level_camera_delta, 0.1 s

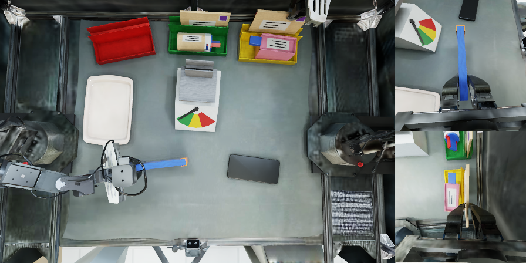R 271 567 368, -27 96 3, 7 -1 100, 6. L -150 643 -58, 64 77 7, 12 0 -99, 17. Camera 705, 2 100 7, 100 -2 0

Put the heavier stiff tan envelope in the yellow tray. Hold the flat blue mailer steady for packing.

R499517499500500500494 L500500500500500500483
